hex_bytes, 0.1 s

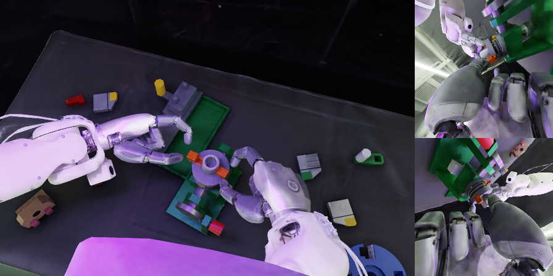R 42 625 195, -62 70 36, -51 -1 -86, 30, tips -45 -74 199, -41 -110 199, -21 -75 99, -2 -79 92, 15 -87 82. L -48 626 246, 87 26 -41, 36 25 90, 30, tips -47 78 197, -45 116 198, -20 75 102, 0 77 96, 19 83 84. Camera 796, 0 92 40, 100 0 0

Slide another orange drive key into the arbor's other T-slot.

800800800800800800AAA8008008008008008008008008008008008008008008007FC7FD8057EB7FD7FDFFF85B8977B08437507B0800800800800800800800800800
